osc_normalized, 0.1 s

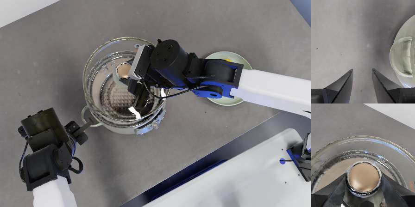R 408 94 243, 59 57 -58, 69 -72 -1, 46. L 341 305 167, 34 8 -94, 23 -97 0, 25. Camera 184 124 809, 21 -10 -97, -45 -89 0

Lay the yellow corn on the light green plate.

[-0.001, 0.015, -0.002, 0.000, 0.000, 0.000, 1.00, -0.003, 0.001, -0.001, 0.000, 0.000, 0.000, 0.43]
